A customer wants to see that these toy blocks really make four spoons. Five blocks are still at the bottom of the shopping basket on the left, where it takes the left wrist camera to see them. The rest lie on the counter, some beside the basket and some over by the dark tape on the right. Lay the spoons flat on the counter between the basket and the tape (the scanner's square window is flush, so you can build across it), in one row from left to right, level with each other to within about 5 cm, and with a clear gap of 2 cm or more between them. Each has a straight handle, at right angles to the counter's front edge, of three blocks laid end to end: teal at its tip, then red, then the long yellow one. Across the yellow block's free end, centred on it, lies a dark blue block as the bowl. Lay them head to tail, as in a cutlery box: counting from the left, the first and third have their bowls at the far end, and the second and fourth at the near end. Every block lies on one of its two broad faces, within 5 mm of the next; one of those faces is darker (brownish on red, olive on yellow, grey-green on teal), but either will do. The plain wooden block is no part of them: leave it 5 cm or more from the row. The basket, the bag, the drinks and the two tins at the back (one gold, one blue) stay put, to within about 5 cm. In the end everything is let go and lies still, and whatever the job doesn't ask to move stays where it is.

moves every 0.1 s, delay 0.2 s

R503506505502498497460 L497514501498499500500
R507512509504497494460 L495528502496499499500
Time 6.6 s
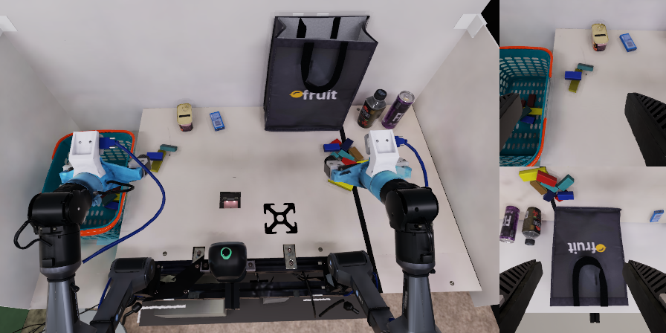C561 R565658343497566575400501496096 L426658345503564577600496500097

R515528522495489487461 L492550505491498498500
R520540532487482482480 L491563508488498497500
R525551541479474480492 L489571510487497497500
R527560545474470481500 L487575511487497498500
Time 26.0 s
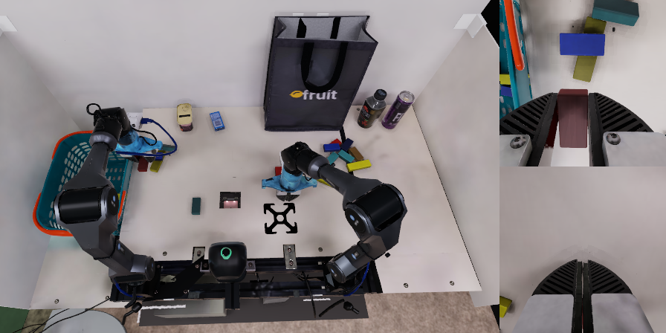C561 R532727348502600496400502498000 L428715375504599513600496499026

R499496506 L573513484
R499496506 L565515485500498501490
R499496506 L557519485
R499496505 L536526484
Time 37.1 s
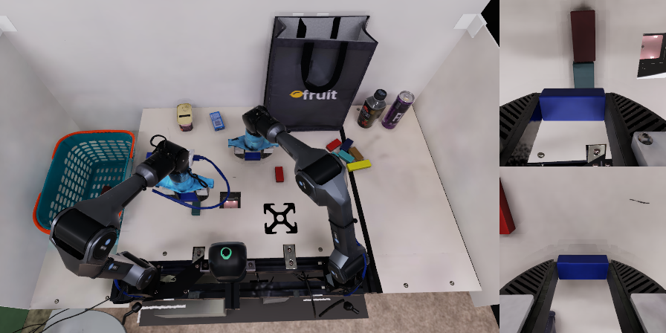C561 R505727388499599512400499497055 L464719345504600500600496497055

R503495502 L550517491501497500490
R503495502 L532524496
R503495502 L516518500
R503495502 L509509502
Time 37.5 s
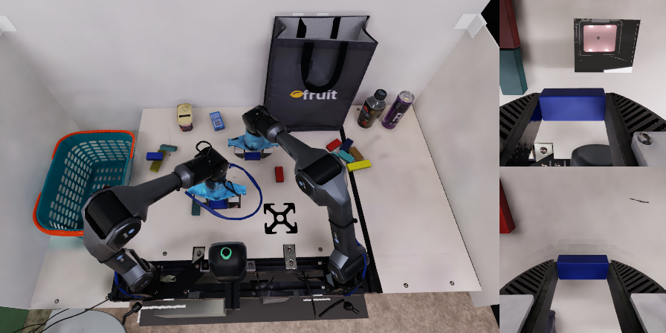C561 R505727388498599513400499498055 L482725341502600499600498501055

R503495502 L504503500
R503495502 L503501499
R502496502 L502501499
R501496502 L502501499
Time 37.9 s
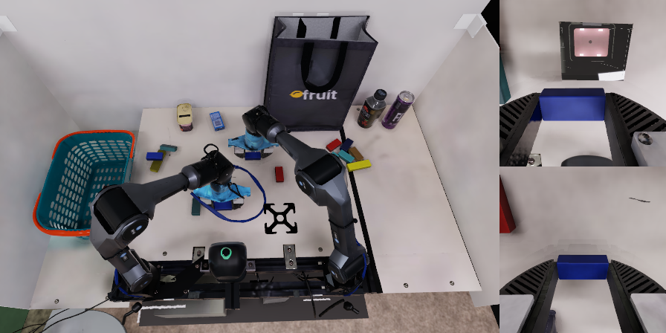C561 R505727388499599513400499498055 L483727342502600499600498502055

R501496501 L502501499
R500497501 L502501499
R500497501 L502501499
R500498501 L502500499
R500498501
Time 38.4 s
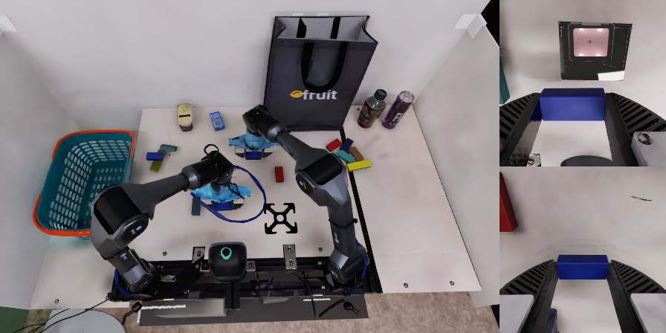C561 R506727388499599513400499498055 L484728342502600500600498502055

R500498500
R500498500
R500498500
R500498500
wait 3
